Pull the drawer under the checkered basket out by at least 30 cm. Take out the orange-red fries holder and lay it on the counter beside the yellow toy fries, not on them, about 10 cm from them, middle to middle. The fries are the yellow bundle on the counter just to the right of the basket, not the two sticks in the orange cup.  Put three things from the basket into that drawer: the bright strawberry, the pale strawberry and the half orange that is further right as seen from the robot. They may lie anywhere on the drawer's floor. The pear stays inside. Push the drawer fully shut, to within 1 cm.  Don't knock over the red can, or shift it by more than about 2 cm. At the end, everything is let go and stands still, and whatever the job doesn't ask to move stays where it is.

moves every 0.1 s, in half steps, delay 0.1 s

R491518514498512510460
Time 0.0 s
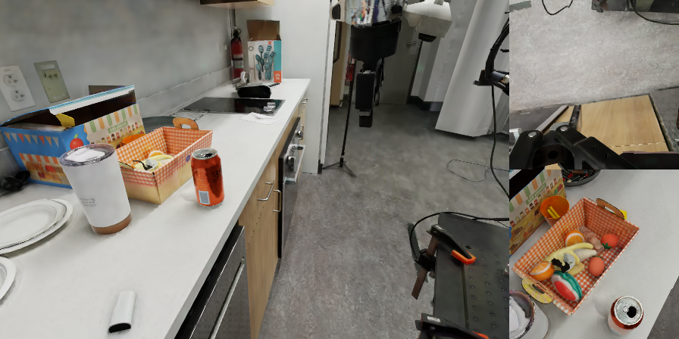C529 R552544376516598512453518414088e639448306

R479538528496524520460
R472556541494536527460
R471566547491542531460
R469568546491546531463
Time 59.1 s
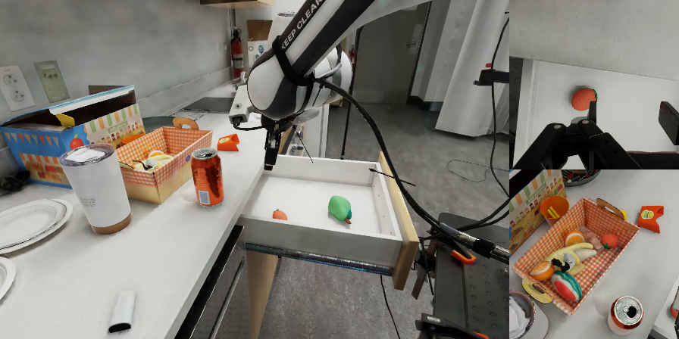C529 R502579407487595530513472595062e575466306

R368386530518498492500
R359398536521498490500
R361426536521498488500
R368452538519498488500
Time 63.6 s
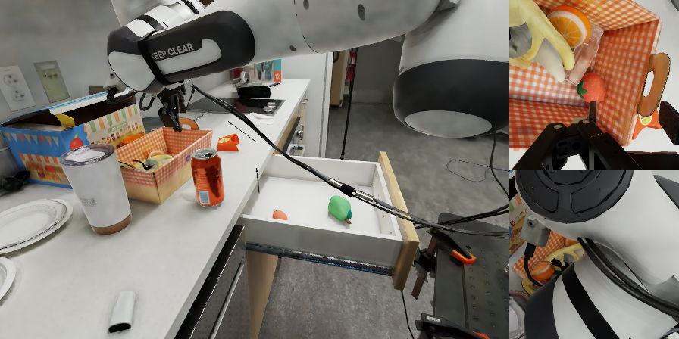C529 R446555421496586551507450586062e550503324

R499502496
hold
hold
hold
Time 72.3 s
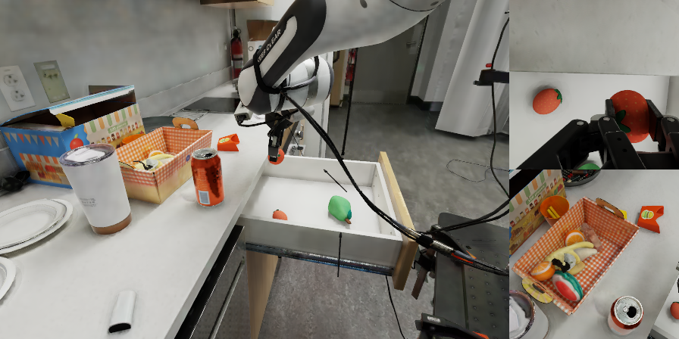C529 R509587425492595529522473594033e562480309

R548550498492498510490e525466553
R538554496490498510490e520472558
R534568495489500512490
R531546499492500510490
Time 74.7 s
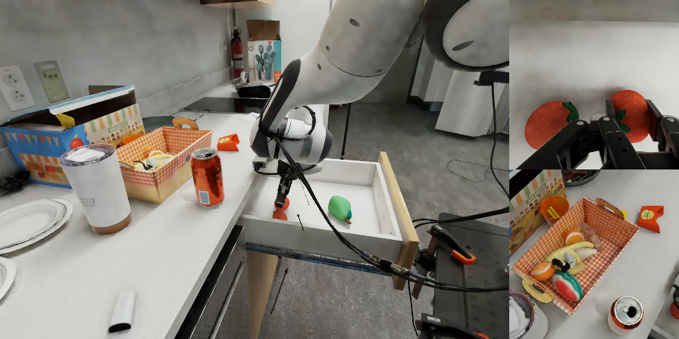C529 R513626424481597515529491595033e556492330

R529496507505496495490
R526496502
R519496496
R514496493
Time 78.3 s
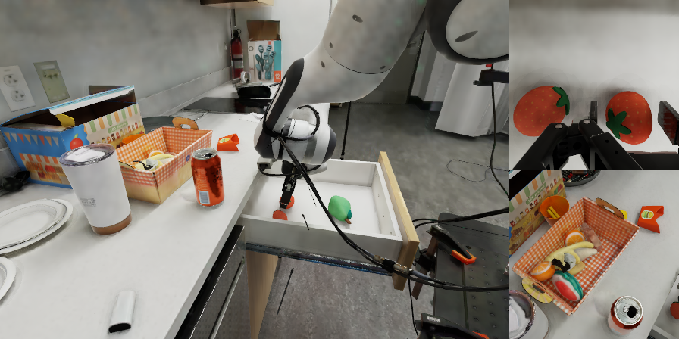C529 R517626425483597517527488596060e557489330

R496372499499502506500
R496348489495506513500
R499344477492508517500
R498346471489508520500
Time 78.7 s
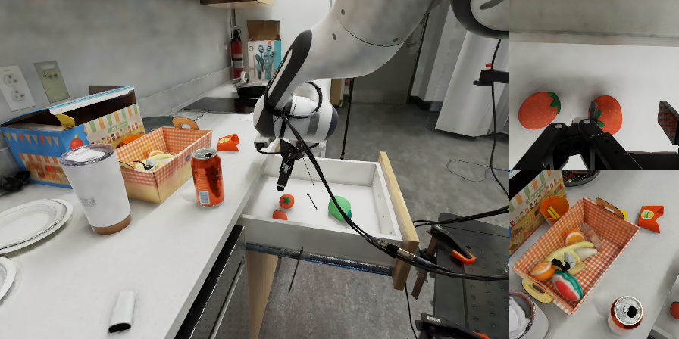C529 R515609429481596519528487595060e561482327

R481354465489506520507e594396484
R464362461491506521507e589408485
R440372456492506519506
R426380455492506519500
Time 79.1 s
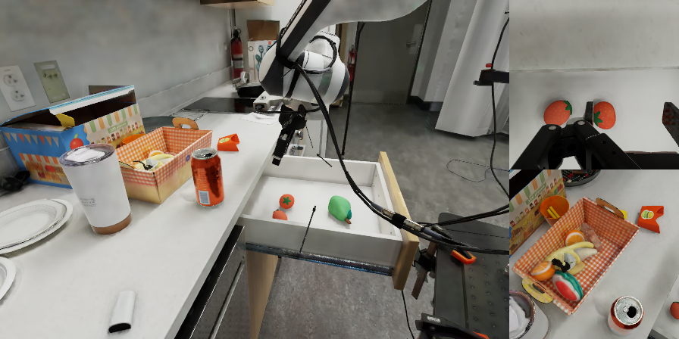C529 R510587428472595517532493595068e572470325

R412392454492506517500
R400398461495506515500
R389406467497506516500
R381410473497508516500
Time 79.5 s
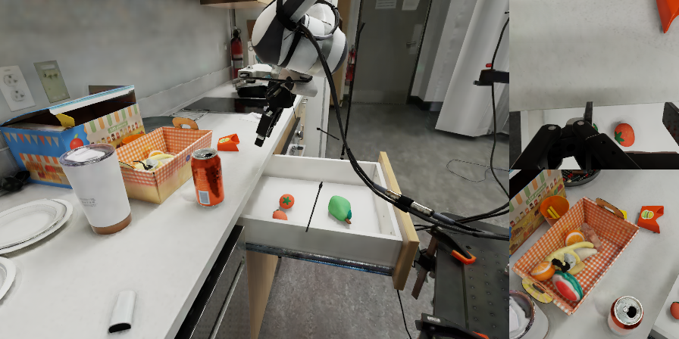C529 R497571422464592514535499594068e578464322

R386428479497506514500
R393444484497506512500
R398460489498506510500
R395476493500506510500
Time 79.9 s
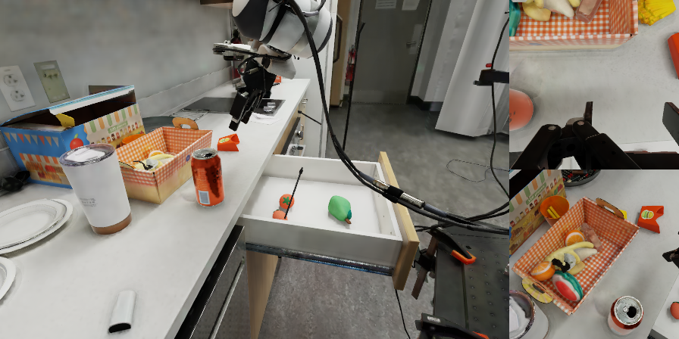C529 R482558418457589513537505593068e578464321

R390488496500506510500
R385496499498506510500
R383504502498506510500
R380510506497508512500
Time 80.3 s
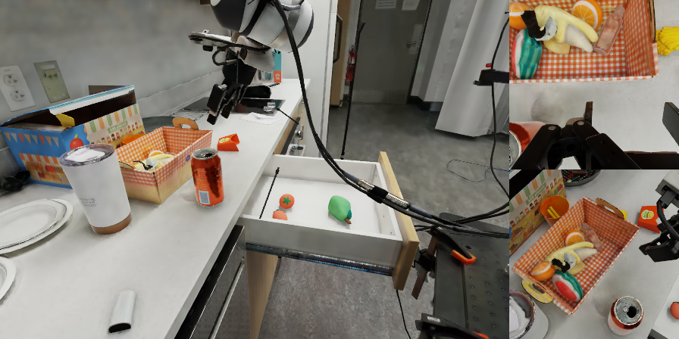C529 R469554415453587513538507592068e574467320

R380514506497508512500e441566528
R378516505497506512500e440570530
R376516505497506512500
R382516506497506512500
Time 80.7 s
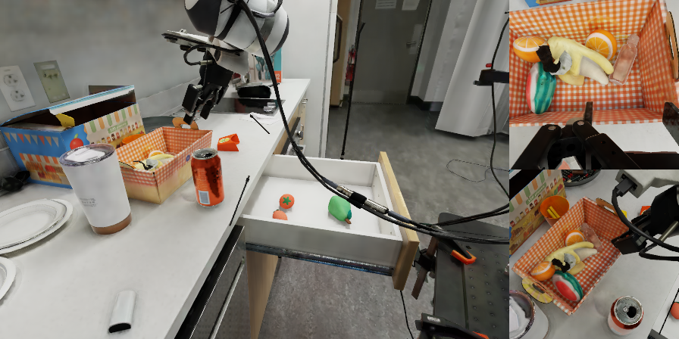C529 R455553415449585513540510591068e567474323

R405518505498504510500
R415520504498504510500
R423520503498504510500
R428518500496504509500
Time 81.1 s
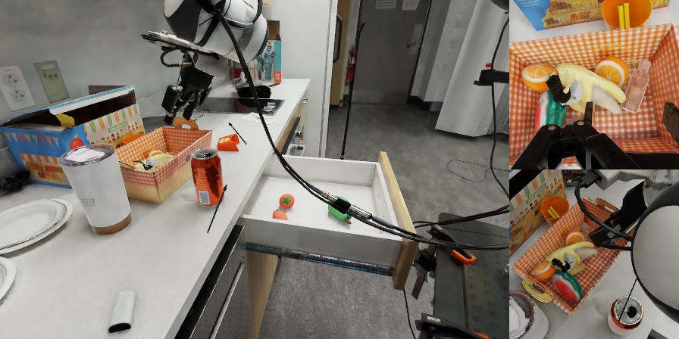C529 R443553415446583514541512590068e562481325

R434516500496502507500
R443516499496502507500
R449518501496502507500
R453518500496502507500
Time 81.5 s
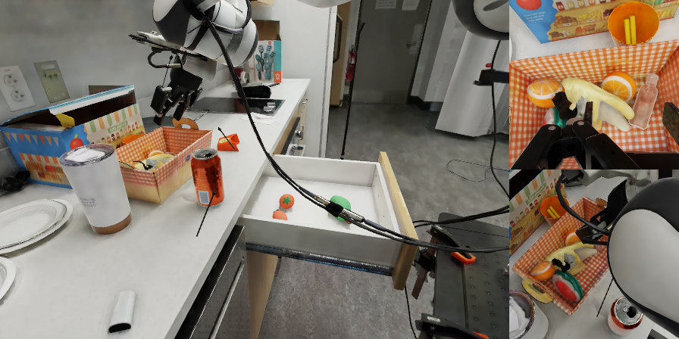C529 R437553415444582514542513590068e560485327

R455518498497502505500
R456518496497502505500
R458518497497502505500
R464520496497502505500
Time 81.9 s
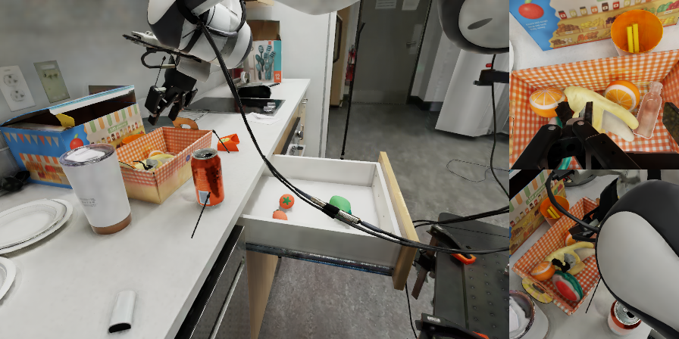C529 R434553415443581515542513590068e558487328

R470520497495500505500
R476520497495500505500
R478518497495500505500
R480516496495500505500
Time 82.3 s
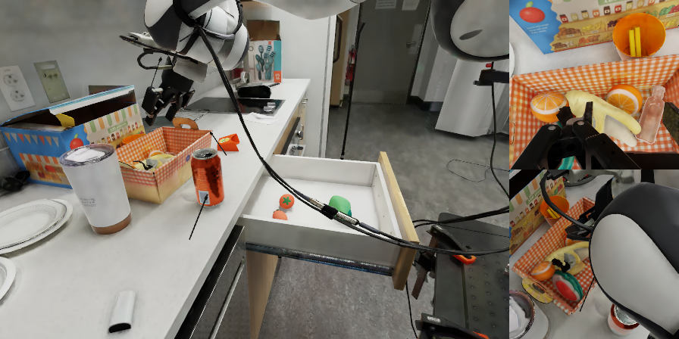C529 R432553415443581515542513590068e557489328

R479516493
R482516496
R488512499
R494506501
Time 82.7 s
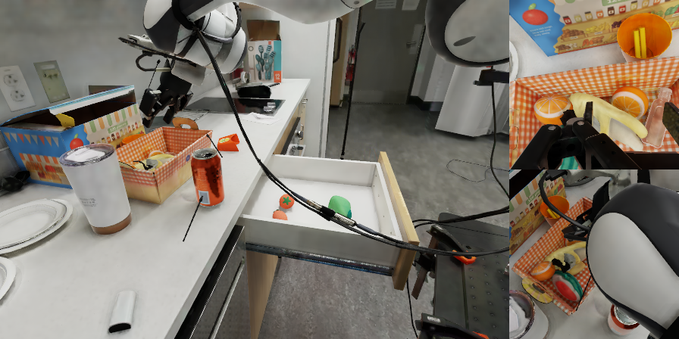C529 R430555415442580513542516589068e557490329

hold
hold
R500496500
hold
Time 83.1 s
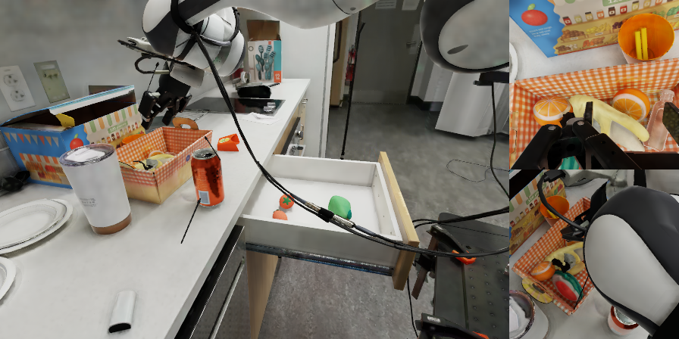C529 R430556415441580513542516589068e556492330

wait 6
R482514515
R460528530
R453534535500502500500
R447558537
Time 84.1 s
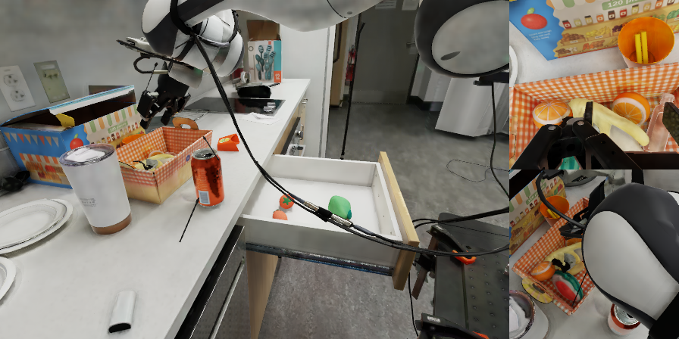C529 R428556416441580513542517589068e556493331

R445576537500502498500
R454564522
R466568513
R479566503
